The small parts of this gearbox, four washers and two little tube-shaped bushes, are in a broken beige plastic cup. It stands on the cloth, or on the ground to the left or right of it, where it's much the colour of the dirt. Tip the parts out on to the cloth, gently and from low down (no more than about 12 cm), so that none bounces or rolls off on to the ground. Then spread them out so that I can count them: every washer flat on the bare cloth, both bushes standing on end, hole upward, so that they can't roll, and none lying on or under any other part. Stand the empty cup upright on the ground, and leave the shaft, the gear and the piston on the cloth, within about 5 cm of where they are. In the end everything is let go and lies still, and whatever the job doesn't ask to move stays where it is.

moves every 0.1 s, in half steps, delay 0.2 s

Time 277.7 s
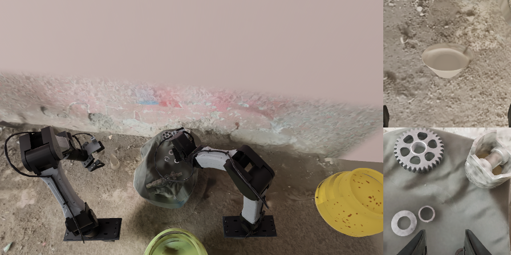C557 R490735374476579557589495545031 L387770374540587529561499421097

R481524451452460465500
R480518450452460465500
R482512449451460468500
R485512445450460466500
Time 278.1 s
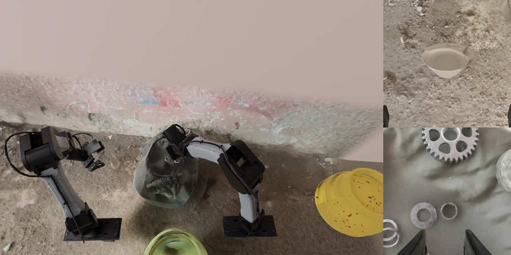C557 R484738372481590539579491560031 L387770374540587529561499421097

R491512444451462468500
R496510444455466471500
R503508445458470473500
R512504450468478480500
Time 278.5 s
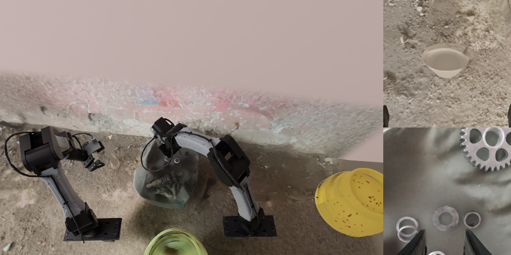C557 R479738371487596523569491572031 L387770374540587529561499421097

R509502454469480482500
R505500455470482483500
R497498461470480483500
R499500461469480482500
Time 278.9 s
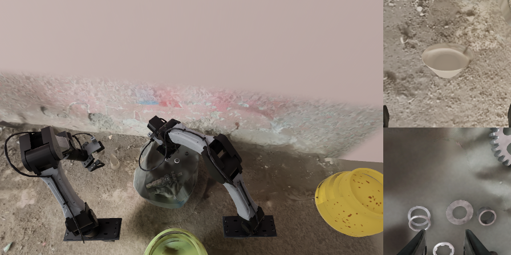C557 R478739368495599511559494580031 L387770374540587529561499421097

R507498459473486484500
R514498460477490489500
R519496462480494492500
R518496467482496495500
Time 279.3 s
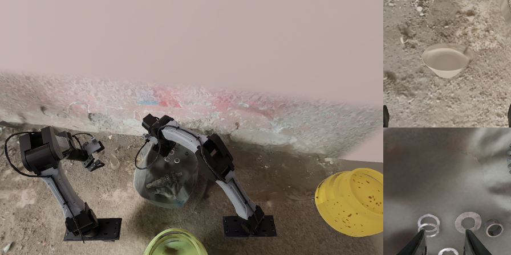C557 R475740367499600506554496584031 L387770374540587529561499421097

R513494472485498496500
R511494472485498496500
R509494478488498497500
R507494486492498497500
